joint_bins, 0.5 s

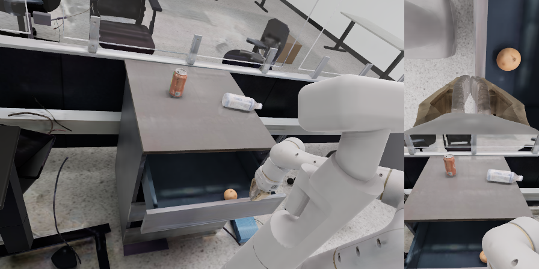R joints -31 -10 63 120 9 65 -63, 240 -95 -76, 1 3 -100, 100 1 1, 0. Camera -208 510 700, 65 -41 -64, -29 -91 29

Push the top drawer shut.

124 110 140 143 130 127 132 0
